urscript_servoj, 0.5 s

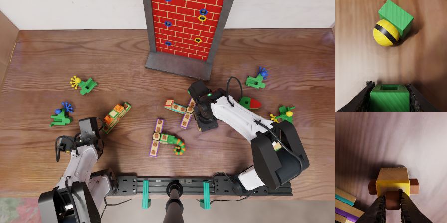R joints 30 95 58 -51 -1 103, 242 -114 47, -1 0 -100, -96 -27 0, 13. L joints 13 65 16 -26 -32 -64, 142 386 18, 7 60 -80, 99 -12 0, 28. Camera 0 21 873, 34 1 -94, 0 -100 -1
servoj([0.5252, 1.6624, 1.0062, -0.8986, -0.0224, 1.7992]) # right
rq_move(219) # right
servoj([0.2341, 1.1319, 0.2815, -0.4566, -0.5659, -1.1151]) # left
rq_move(177) # left

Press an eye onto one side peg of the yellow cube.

servoj([0.5151, 1.5164, 1.0465, -0.9743, -0.0467, 1.7243]) # right
rq_move(255) # right
servoj([0.2341, 1.1259, 0.2815, -0.4566, -0.5659, -1.1150]) # left
rq_move(204) # left
